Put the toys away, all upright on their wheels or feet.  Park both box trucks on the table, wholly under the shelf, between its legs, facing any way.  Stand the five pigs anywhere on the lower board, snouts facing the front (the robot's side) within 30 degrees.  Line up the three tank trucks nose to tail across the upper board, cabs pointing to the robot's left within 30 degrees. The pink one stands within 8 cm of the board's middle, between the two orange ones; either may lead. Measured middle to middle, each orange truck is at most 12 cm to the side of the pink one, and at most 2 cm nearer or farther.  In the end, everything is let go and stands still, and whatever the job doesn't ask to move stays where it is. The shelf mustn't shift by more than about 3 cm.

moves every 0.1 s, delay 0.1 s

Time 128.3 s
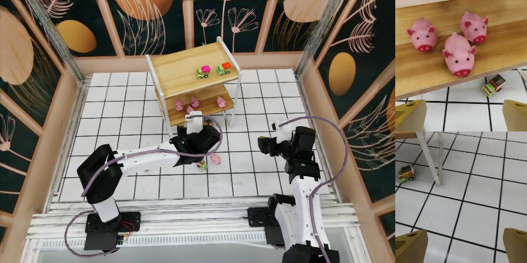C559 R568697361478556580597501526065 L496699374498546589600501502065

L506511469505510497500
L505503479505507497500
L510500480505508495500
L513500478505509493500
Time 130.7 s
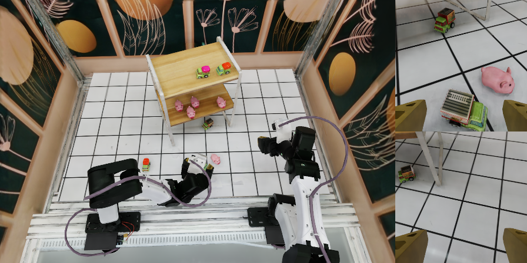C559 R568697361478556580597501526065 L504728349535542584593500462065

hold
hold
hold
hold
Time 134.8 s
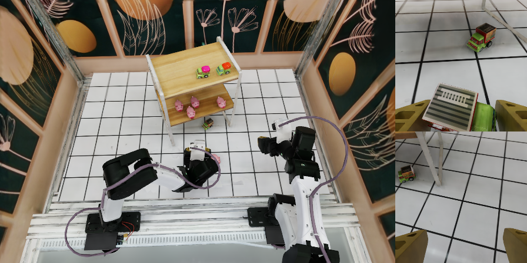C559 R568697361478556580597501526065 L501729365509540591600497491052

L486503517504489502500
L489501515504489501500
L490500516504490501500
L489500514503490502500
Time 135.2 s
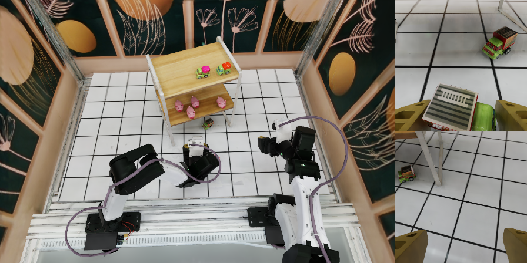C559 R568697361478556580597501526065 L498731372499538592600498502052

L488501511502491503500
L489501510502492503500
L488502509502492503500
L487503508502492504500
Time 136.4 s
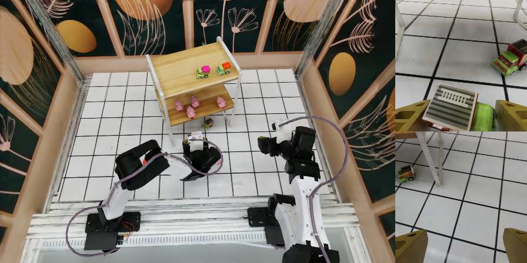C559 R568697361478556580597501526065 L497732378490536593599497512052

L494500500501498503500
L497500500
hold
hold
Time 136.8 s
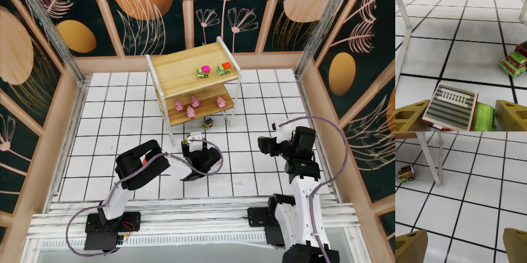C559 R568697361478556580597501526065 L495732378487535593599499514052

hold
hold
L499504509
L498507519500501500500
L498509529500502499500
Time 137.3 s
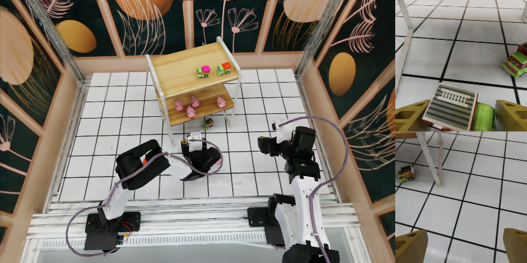C559 R568697361478556580597501526065 L494733379486535593599501515052

L503507535500504497500
L510502535501506495500
L514498533502507494500
L515497527501507494500
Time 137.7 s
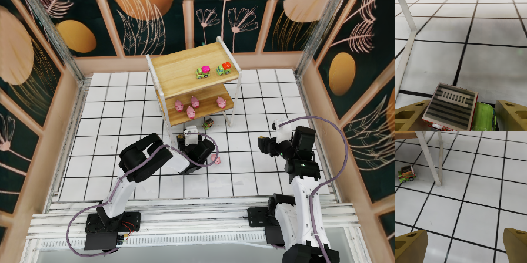C559 R568697361478556580597501526065 L489737388481536592598504518052

L514499521501507495500
L514499513500507496500
L514499507500507496500
L514499504500506496500
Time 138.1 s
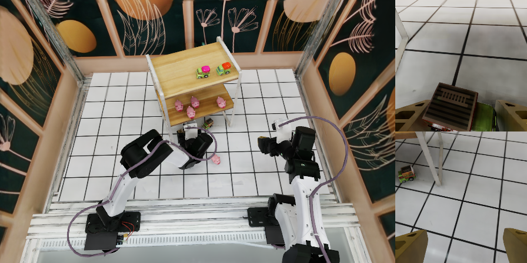C559 R568697361478556580597501526065 L489737395483535592598503517052

L514499503500506495500
L513499503500506495500
L513499502500505496500
L510499502501504496516
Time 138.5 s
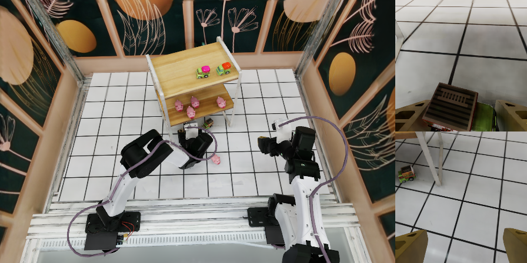C559 R568697361478556580597501526065 L490737395484535592599502516052

L507498502501503497516
L505498501501502498511
L502498500
hold
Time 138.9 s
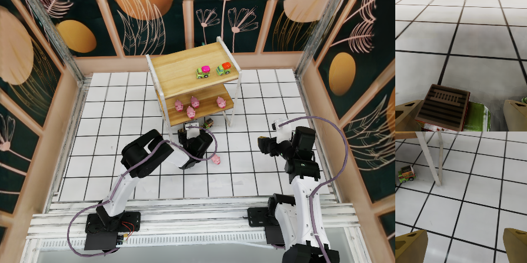C559 R568697361478556580597501526065 L493738396489536593599499512067

hold
hold
hold
L496499490
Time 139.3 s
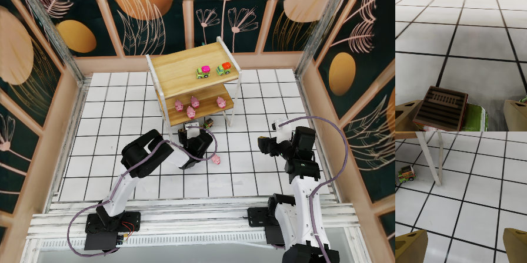C559 R568697361478556580597501526065 L493737396490535593599498512067

L494498481
L496496468
L501488458
L501488465
L495480466
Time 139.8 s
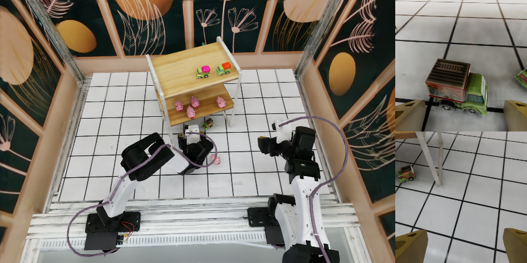C559 R568697361478556580597501526065 L493739389491536593599499510067

L488473467500497500500
L485468467500496500500
L480467465499498500500
L472472464498500501500
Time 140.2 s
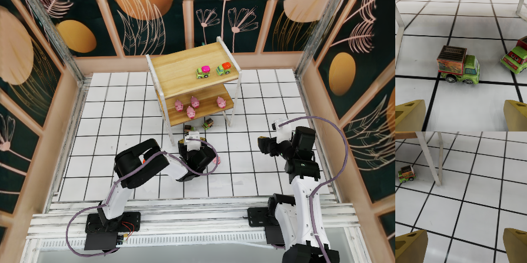C559 R568697361478556580597501526065 L494735379493537593600498508067

L461478463497501503500
L468484473497500503500
L470484475497502502500
L468484474496503502500
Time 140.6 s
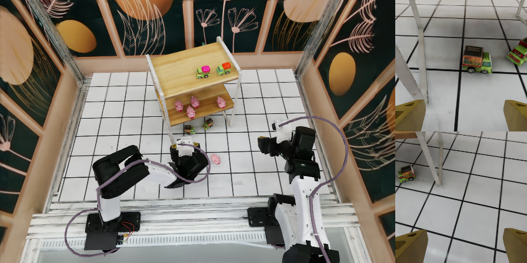C559 R568697361478556580597501526065 L487727369496539592600498505067

L461484469495505502500
L472486476496504502500
R495502499500500500494 L471488479496505502500
R491504498500499500494 L466492479494506504500
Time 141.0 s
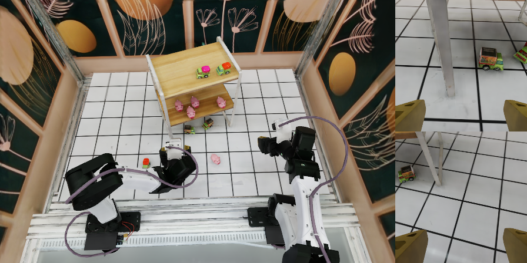C559 R568697361478556580597501526064 L478721363500540592600496502067

R488508497500499500488 L457491476493507505500
R491509497499500500488 L466491482495505504500
R487511496500500500489 L464493486495505505500
R482511496501500500495 L459498487493506507500
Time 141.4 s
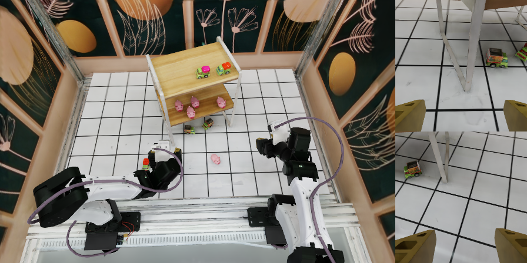C559 R564699360476558578596501529049 L469715358506542591600493496067

R476515495501499500500 L451496486492507508500
R484511497 L462497488494506507500
R483511499501502500500 L465501489493508508500
R479513498502502501500 L462507489491509510500
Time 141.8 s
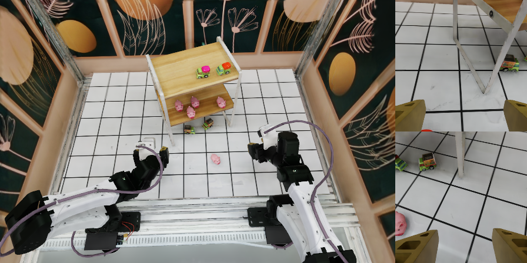C559 R556703357471559576593501536046 L458709357509542590599491494067

R470517496502499501500 L454504490491509509500
R479513498 L467504489492509507500
R480510500503503501500 L472507490491511507500
R477510501504503502500 L472509491489513507500
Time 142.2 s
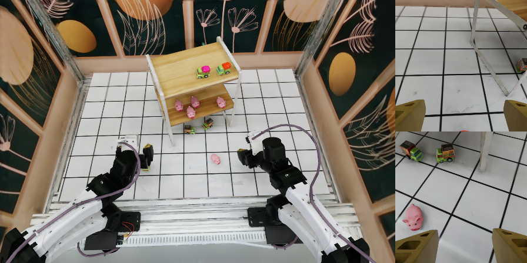C559 R546709354466559573591500542046 L443704357509544589600494493067

R469515498503501502500 L465504494490512506500
R478514501502503501500 L479497493494513503500
R479512502503504502500 L488489495496516501500
R475509503505503503500 L488485498497518500500
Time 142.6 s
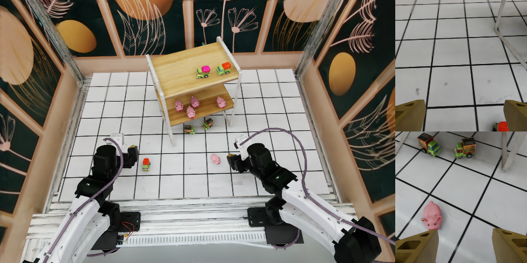C559 R536714352463560571588500547046 L429707358506553585600499493067

R470512500504501503500 L479483501497515500500
R477507502504502503500 L490486500498515500500
R483506505505503504500 L499488499499517499500
R486505506505503504500 L502488498500516499500
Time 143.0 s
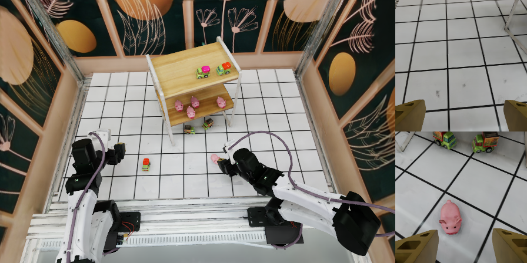C559 R527720351461561569586499551046 L418703360509556582599500489067

R485506505504502504500 L495487499500512499500
R487506503504502503500 L498486500500511499500
R489504503504502503500 L501488499501510498500
R494501503503502503500 L505490497501509498500
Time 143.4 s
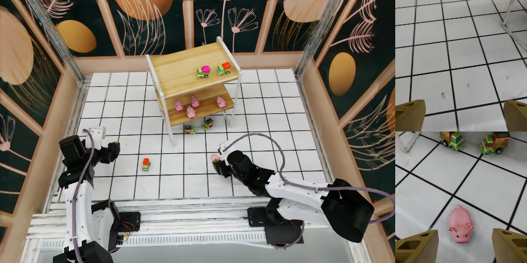C559 R522723351459560569585499552046 L414702361514558580599500483067

R497502504503503503500 L505491496501508498500
R499504504502502502500 L504490497501507498500
R500508504 L502488498501506498500
R500509504 L501488498501505498500
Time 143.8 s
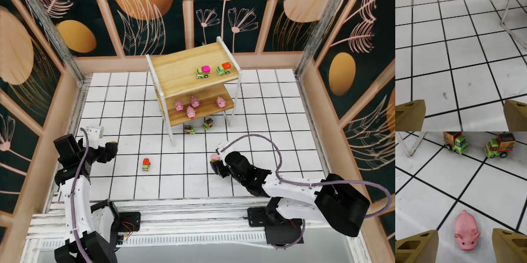C559 R520723352458558570585499552046 L412702361517559579598499479067

R499508504502501501500 L501490498501505498500
R500506503 L504491497501505498500
R501503502 L507492496501505498500
R501501502 L509492496501504497500
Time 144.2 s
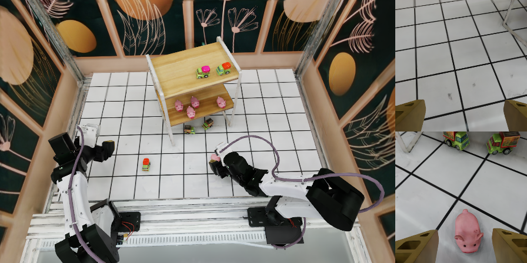C559 R519726352458558570585499552046 L410701362518559579598500478067

R502501501 L508492496501503497500
R503502501 L508492496501503497500
R503503500 L508492496501503497500
R503503500 L506493497501503498500
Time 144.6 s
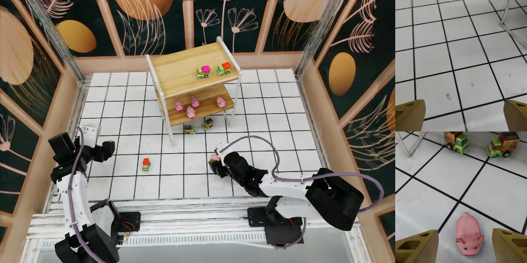C559 R519725353457557570585500552046 L411701362520559578597499477067

R502502501 L504494497
R502501501 L503496498
L502498499
hold
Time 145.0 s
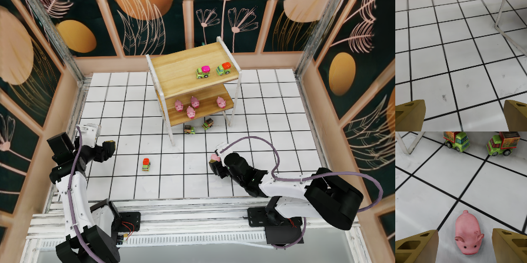C559 R519726352457557570585500552046 L412699361522558578597497475067

hold
hold
R498508506500499500500
R496517512
R493523513500497500500
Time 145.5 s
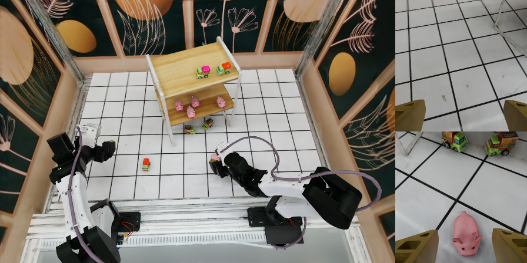C559 R520728354459557571586499551046 L412699361522558578597498474067

R488519511501495502500
R485509508503495505500
R485504506504495506500
R487498503503496506500
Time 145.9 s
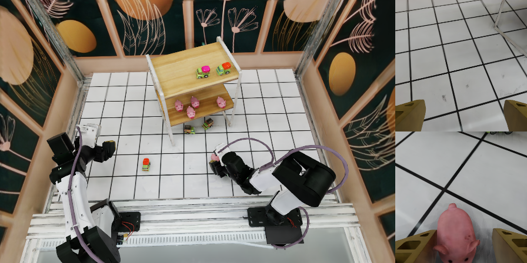C559 R520737357461561569586497551046 L412699361522558578597498474067

R489495501502496505500
R492495499501496503500
R494497498500497502500
R495499498500497502494
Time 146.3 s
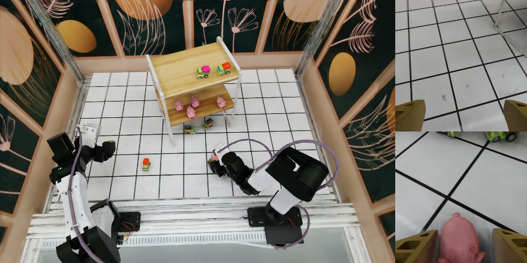C559 R519737358459557571586498551046 L412699361522558578597498474067

R495499498499497502494
R495499498499497501488
R497501498499498500488
R498500499500499500488
